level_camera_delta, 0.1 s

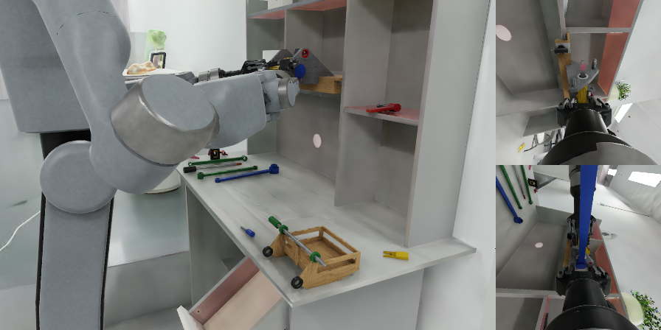R 130 40 1003, 34 -14 93, -18 -98 -8, 36. L 107 39 1067, 98 -19 -11, -20 -98 -8, 34. Camera 410, 0 28 96, 100 0 0

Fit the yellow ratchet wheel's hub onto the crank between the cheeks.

R497500506500500500464 L500500500500500500499
